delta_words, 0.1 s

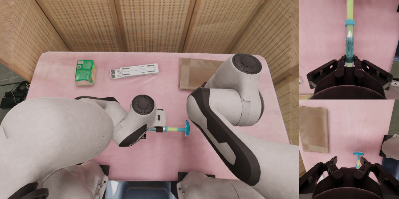R 229 663 225, -2 100 1, -3 0 -100, 81. L -14 804 163, -1 100 -1, -4 -1 -100, 25. Camera 878, 2 93 36, 100 -2 0

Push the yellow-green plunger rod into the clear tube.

R right 42 up 11 near 1 tipnear 1 ccw 1 tipright 1 open 4 L right 18 down 5 near 80 tipaway 1 ccw 1 close 25
